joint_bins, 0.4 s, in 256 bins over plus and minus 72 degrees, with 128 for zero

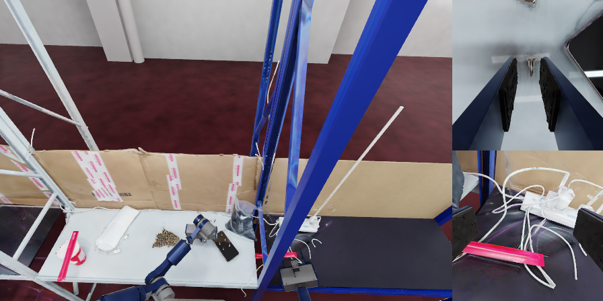R joints -138 69 119 -144 33 34 -15, 388 -400 127, 93 -1 -37, 10 -96 27, 86. L joints -121 -127 120 -57 15 97 -39, 486 43 40, 13 -2 -99, -6 -100 1, 19. Camera -43 -56 1281, 70 -1 -71, 1 -100 2

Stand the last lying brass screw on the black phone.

128 128 128 128 128 128 128 255 113 129 120 147 113 128 147 54
